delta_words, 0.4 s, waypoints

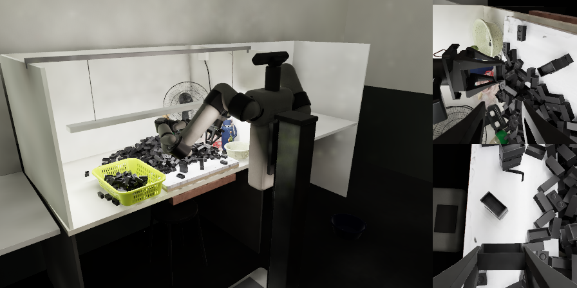R -40 614 1722, -40 84 -37, -68 0 73, 41. L -102 538 1603, 53 60 60, -41 80 -44, 35. Camera 753, 0 34 94, 100 0 0

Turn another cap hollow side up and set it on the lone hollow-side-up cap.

R left 8 up 53 near 40 tipnear 8 ccw 3 tipleft 8 close 6 L right 0 open 1
